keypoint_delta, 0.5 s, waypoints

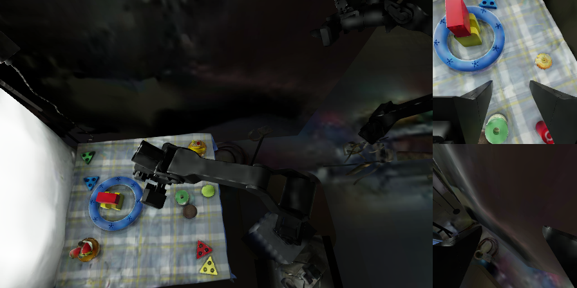R 342 540 670, -53 64 56, 72 -1 70, 86. L -187 725 215, -47 87 13, 27 0 96, 53. Camera 817, 0 91 42, 100 0 0

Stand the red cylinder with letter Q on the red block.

R500500500 L613528536508495518489496516
